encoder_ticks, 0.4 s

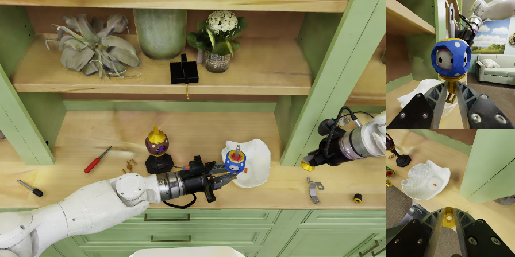R joints 19 -11 -21 -87 59 52 45, 491 -371 183, 38 29 -88, 53 -85 -5, 20. L joints 30 -54 5 -83 -67 -23 -24, 465 -144 162, 24 -97 -2, -97 -24 1, 14. Camera 2 2 909, 65 -4 -76, -3 -100 2
2264,1926,1807,1058,2721,2644,2557,20,2385,1432,2102,1108,1288,1789,1780,14

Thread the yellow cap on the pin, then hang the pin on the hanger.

2329,1867,1809,1088,2624,2627,2749,7,2385,1432,2102,1108,1288,1789,1780,0
